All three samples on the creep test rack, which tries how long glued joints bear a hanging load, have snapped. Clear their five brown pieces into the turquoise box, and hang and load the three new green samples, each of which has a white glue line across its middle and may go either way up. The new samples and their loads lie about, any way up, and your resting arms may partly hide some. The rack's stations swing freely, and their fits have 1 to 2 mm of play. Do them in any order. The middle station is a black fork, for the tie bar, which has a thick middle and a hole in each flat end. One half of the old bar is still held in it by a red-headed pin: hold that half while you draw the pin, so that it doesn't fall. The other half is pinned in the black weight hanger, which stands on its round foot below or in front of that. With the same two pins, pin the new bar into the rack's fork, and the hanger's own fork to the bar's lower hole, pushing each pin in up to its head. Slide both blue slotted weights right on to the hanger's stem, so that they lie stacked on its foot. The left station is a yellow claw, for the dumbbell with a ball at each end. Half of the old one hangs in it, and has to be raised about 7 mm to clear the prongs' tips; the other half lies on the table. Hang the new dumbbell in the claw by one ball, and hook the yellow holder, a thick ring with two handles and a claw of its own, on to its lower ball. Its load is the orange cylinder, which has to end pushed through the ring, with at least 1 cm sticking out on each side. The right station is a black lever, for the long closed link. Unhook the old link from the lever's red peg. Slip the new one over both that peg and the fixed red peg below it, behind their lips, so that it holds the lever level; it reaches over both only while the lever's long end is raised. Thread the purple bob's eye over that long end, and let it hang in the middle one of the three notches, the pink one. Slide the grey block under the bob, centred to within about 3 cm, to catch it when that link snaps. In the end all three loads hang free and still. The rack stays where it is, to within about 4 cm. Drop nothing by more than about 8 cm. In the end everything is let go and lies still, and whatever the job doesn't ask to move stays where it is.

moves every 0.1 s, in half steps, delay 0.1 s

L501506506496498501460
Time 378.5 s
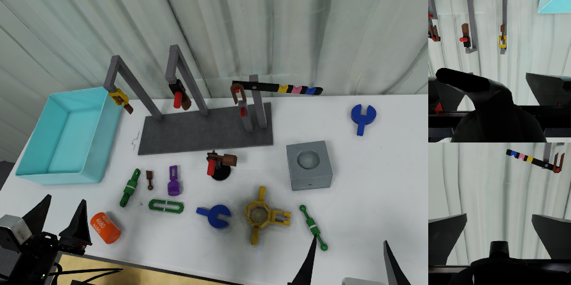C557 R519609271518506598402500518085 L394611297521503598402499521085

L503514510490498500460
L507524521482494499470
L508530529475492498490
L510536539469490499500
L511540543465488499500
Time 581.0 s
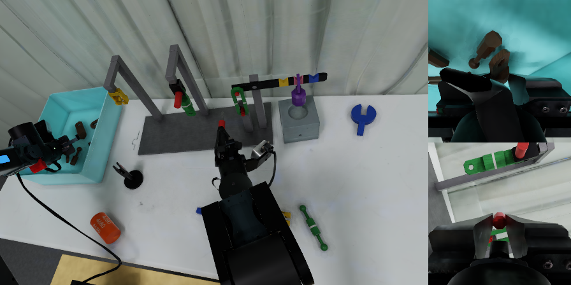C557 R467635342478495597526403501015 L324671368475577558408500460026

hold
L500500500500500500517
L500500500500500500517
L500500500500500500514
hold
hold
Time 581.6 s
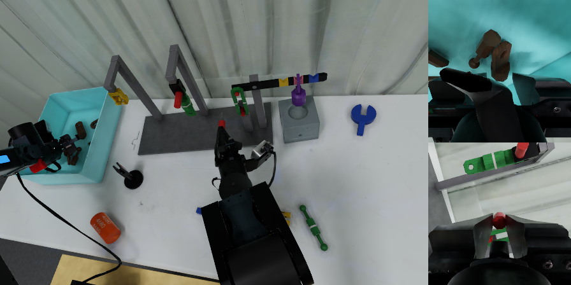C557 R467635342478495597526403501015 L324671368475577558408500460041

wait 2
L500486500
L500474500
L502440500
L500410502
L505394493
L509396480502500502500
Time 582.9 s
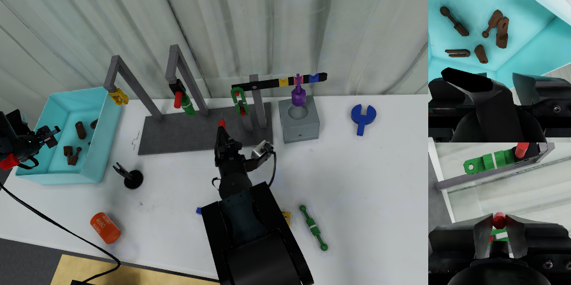C557 R467635342478495597526403501015 L330646359473576560409499459041

L537482438509496507500
L523482464507496505500
L523482464507496505500
L531486451509494507500
L539486437509494507500
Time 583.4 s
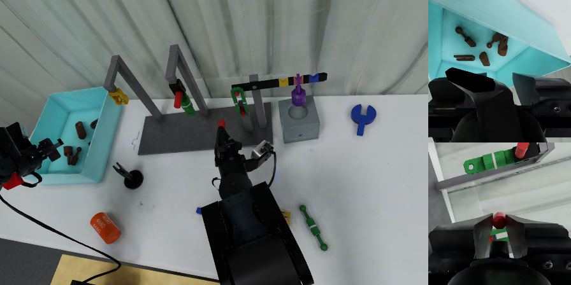C557 R467635342478495597526403501015 L337644346470572562410499457041

L523484464509496505500
L525488468509494507500
L540494459511492508500
L553498451513492508500
L552498458516490510500
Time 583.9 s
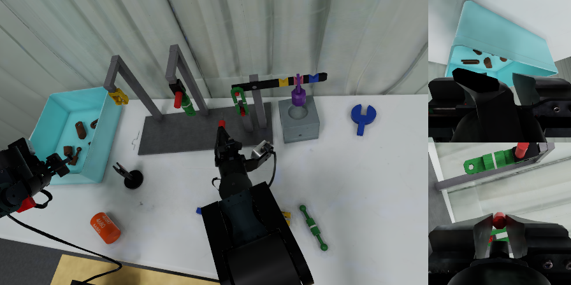C557 R467635342478495597526403501015 L347644335465568565411498454041

L555502461518490511500
L557504463518488511500
L533496479515490508500
L533496479515490508500
L544500471518488509500
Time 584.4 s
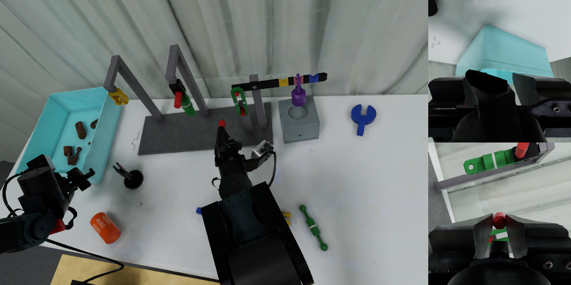C557 R467635342478495597526403501015 L359647326457558569414496450041

L559508463518488509500
L533502477513488506500
L533502475513488506500
L544506467515488508500
L558512459516488510500
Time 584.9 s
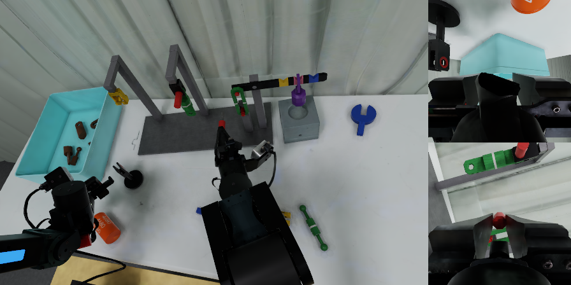C557 R467635342478495597526403501015 L371649320451549572417496445041

L534502471513488508500
L533504477515488508500
L545514477518486509500
L551516476518488509500
L544520495518486509500
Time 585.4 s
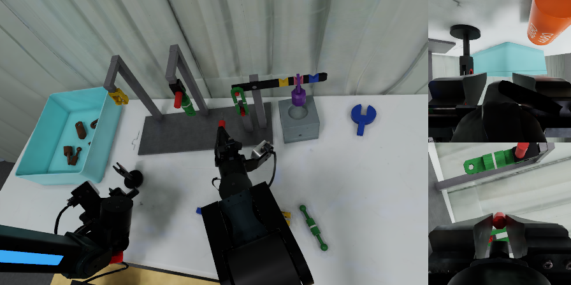C557 R467635342478495597526403501015 L384653315444539573420497440041

L541528514516484512500
L535528517514488510500
L523522519512490510500
L513516520509492509500
L511512521507494509500
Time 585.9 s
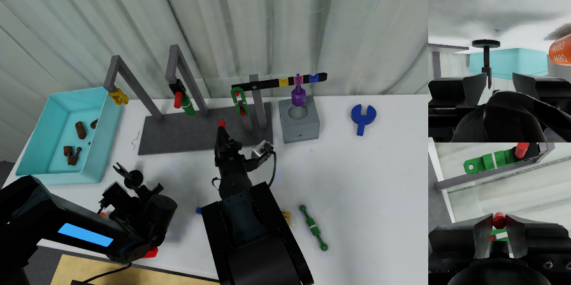C557 R467635342478495597526403501015 L394661319437528572425499434041

L509508517507494507500
L506506513505496507500
L503504508503496508500
L501502504503496508500
L501500504503496508500
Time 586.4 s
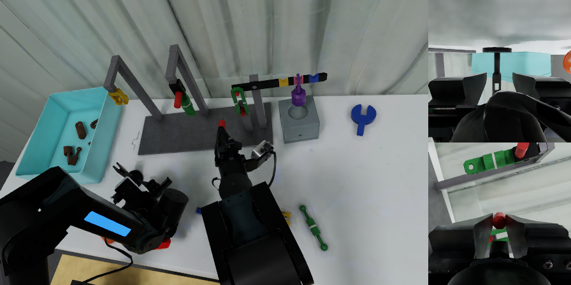C557 R467635342478495597526403501015 L397664324435524572426501433041

L501502504503496508500
L501502506503496506500
L501500504503498506500
L498498498501498506500
L495494495501498506500
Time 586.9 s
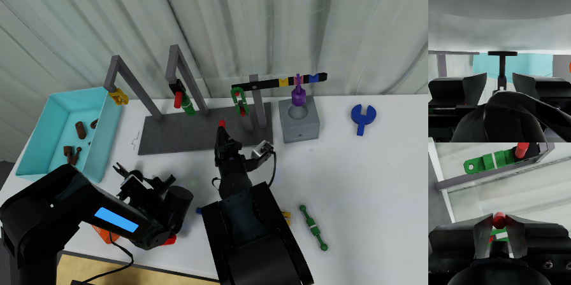C557 R467635342478495597526403501015 L399666326434523572427502432041

L493494495499498506500
L493494495499498506500
L493494495499498506500
L495496495
L497496496
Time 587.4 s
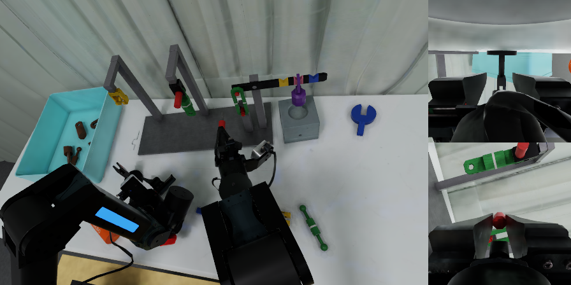C557 R467635342478495597526403501015 L398666326433521571427500431041

hold
hold
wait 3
L497502505
L491504509
L481506519
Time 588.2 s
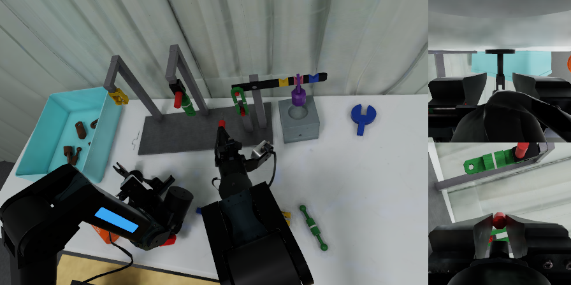C557 R467635342478495597526403501015 L398665326433520571428500431041

L476512526500502500500
L483510521
L489508520
L489508520
L485510520
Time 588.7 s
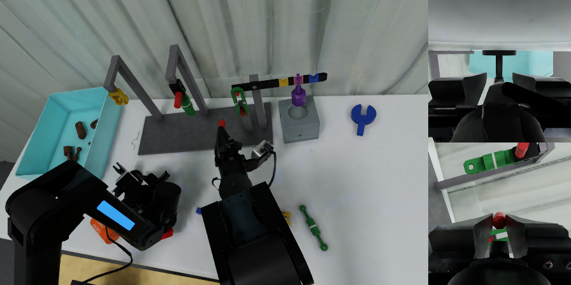C557 R467635342478495597526403501015 L393666330432519571428500431041

L489510518498504498500
L496508513
L498508510
L494508511
L492508513
